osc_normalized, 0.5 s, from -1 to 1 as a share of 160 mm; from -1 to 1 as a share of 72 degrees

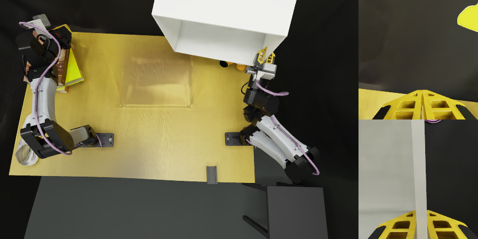R 260 -337 662, 85 -18 50, -28 -95 13, 5. L 411 407 560, 94 -28 -21, -16 -88 45, 0. Camera -115 -3 1300, 20 -4 -98, -1 -100 4

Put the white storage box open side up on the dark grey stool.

[-0.294, -0.171, 0.303, 0.202, -0.247, 0.073, 1.00, 0.000, 0.000, 0.000, 0.000, 0.000, 0.000, 1.00]
